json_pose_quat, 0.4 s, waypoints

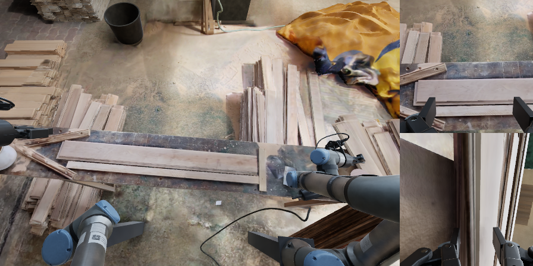R 452 -820 42, 8 -90 -43, 14 -42 90, 40. L 375 539 414, 47 -1 -88, -3 -100 0, 87. Camera 154 -26 1013, 38 3 -92, 7 -100 0
{"right": {"position": [0.452, -0.820, 0.042], "rotation": [0.533, 0.842, 0.083, -0.003], "gripper": 0.040}, "left": {"position": [0.375, 0.539, 0.414], "rotation": [0.004, 0.971, -0.013, 0.241], "gripper": 0.087}}

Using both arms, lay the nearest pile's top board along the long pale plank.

{"right": {"position": [0.457, -0.833, 0.041], "rotation": [0.532, 0.842, 0.083, -0.003]}}
